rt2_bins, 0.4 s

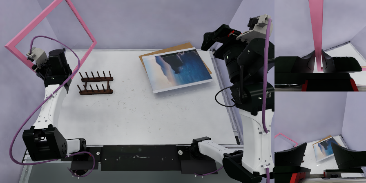R 291 -278 541, 100 -5 2, -4 -95 -30, 93. L 321 479 307, 33 93 -17, 94 -34 -3, 20. Camera -161 11 946, 51 0 -86, -1 -100 0

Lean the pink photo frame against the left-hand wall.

0 128 128 128 128 128 128 0 109 153 91 144 143 171 255
